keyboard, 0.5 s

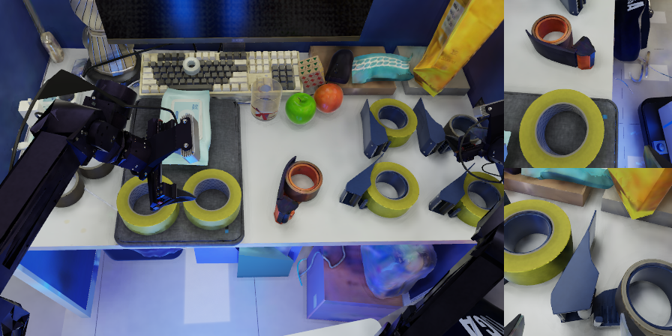R 533 737 547, -30 55 78, 94 2 35, 59. L -76 633 360, 72 69 8, 12 0 -99, 87. Camera 858, 5 86 51, 100 -6 0

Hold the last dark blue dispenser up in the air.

R> a10 f47 w13 q7
